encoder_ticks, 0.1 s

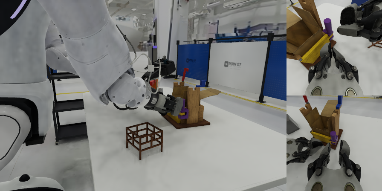R joints -23 -29 -26 -103 -2 27 -31, 461 -233 88, 88 29 -38, 29 -95 -4, 30. L joints 63 -93 -44 -62 84 -16 -9, 458 -169 53, 47 -80 -37, -86 -51 0, 0. Camera 161 -746 267, 33 91 -24, 94 -34 0
1783,1722,1757,875,2030,2353,1694,30,2769,985,1543,1347,3002,1864,1944,0

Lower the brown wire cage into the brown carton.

1866,1816,1733,735,2015,2404,1882,30,2838,1054,1527,1186,2986,1873,1874,0
